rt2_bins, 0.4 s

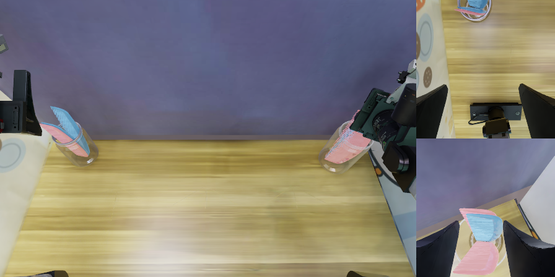R 375 -388 206, 84 -31 -44, -38 -93 -6, 53. L 271 356 321, 48 0 -88, 0 -100 0, 87. Camera 1 3 717, 53 0 -85, 0 -100 0

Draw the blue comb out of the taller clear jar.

0 128 129 128 128 128 129 103 128 128 128 128 128 128 0
